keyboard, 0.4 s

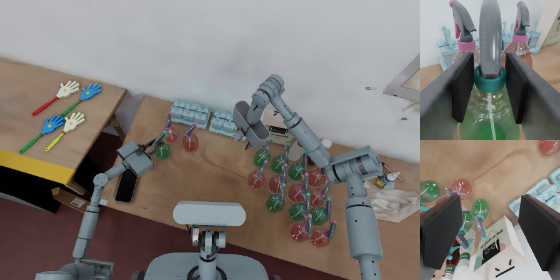R 148 968 471, -2 100 6, -54 -6 84, 54. L -219 1199 567, 72 17 67, 68 0 -73, 29. Camera 1336, 2 90 44, 100 -2 0

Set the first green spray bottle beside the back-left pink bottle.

R> d72 f92 s26 k2 q20 l1 L> x29
